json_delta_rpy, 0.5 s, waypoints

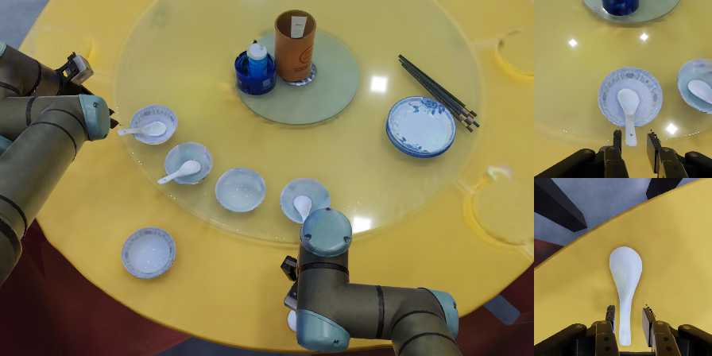R 349 -73 54, -1 0 -100, 32 95 0, 31. L 603 429 162, 31 -34 -89, -74 -67 0, 29. Camera 84 -37 1003, 47 10 -88, 21 -98 0

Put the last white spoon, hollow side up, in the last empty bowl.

{"right": {"position": {"x": 5.5, "y": -3.9, "z": -38.0}}, "left": {"rotation": {"roll": 0.0, "pitch": 0.1, "yaw": 0.1}, "grip": 0.34}}
